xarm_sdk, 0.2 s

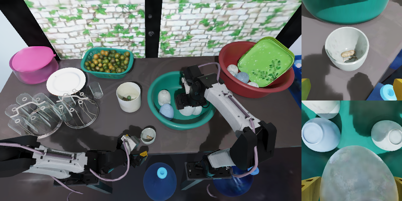R 271 -228 170, 25 4 -97, 14 -99 0, 76. L 110 24 75, 58 -66 -48, -74 -67 3, 93. Camera -147 -27 854, 55 -3 -84, -4 -100 0
right.set_servo_cartesian([271.5, -228.3, 169.6, -180.0, -14.6, 8.3])
right.set_gripper_position(686)
left.set_servo_cartesian([110.0, 23.9, 75.2, 176.2, -61.5, -44.6])
left.set_gripper_position(837)

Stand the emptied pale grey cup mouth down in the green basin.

right.set_servo_cartesian([271.6, -228.2, 169.8, -180.0, -14.7, 8.2])
right.set_gripper_position(317)
left.set_servo_cartesian([117.7, 23.4, 76.0, 180.5, -62.3, -48.1])
left.set_gripper_position(850)
